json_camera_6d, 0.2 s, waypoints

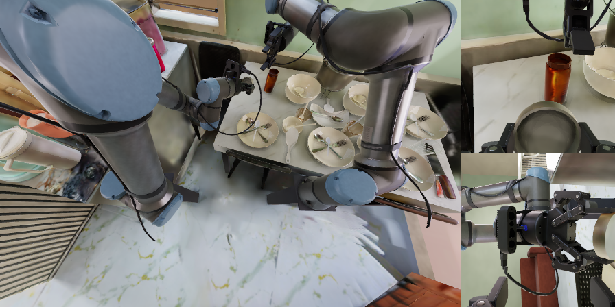R 144 -411 573, -63 77 -11, 13 24 96, 79. L 82 -355 654, 55 -48 69, 80 54 -26, 62. Camera 648, -1 -38 -92
{"right": {"position": [0.144, -0.411, 0.573], "rotation": [-0.765, -0.592, 0.254, 0.131, 0.244, 0.961], "gripper": 0.079}, "left": {"position": [0.082, -0.355, 0.654], "rotation": [0.247, -0.695, -0.675, 0.800, 0.539, -0.262], "gripper": 0.062}}

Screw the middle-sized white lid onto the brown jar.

{"right": {"position": [0.144, -0.411, 0.573], "rotation": [-0.765, -0.592, 0.254, 0.129, 0.246, 0.961], "gripper": 0.079}, "left": {"position": [0.091, -0.360, 0.624], "rotation": [0.144, -0.587, -0.797, 0.790, 0.553, -0.264], "gripper": 0.048}}
